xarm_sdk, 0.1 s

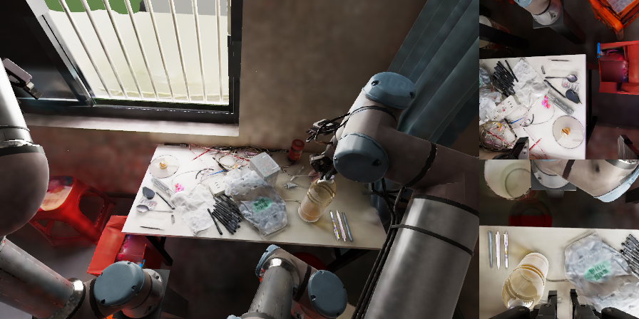R 269 -280 444, 14 0 -99, 1 100 0, 14. L 383 580 568, 5 -34 -94, 1 94 -34, 88. Camera -103 -30 938, 64 0 -77, 4 -100 3
right.set_servo_cartesian([269.0, -280.2, 443.9, -179.9, 8.2, 179.7])
right.set_gripper_position(137)
left.set_servo_cartesian([383.0, 580.2, 567.6, -160.0, 2.9, -179.4])
left.set_gripper_position(849)

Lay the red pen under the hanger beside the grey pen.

right.set_servo_cartesian([252.1, -224.0, 484.9, -179.9, 8.1, 179.7])
left.set_gripper_position(850)
